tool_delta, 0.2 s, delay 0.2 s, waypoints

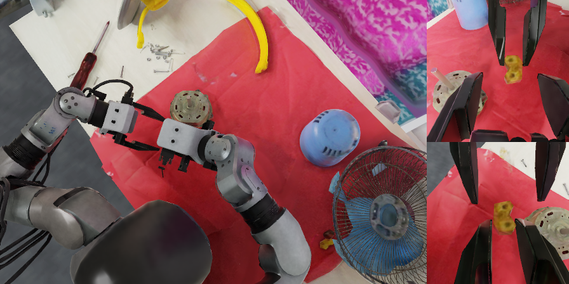R -75 799 181, -64 72 28, 32 -9 94, 18. L -107 796 193, 87 43 -23, -30 11 -95, 51. Camera 949, 0 98 22, 100 0 0

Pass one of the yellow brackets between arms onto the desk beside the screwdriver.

R503502499499500499482 L498501503500500500484
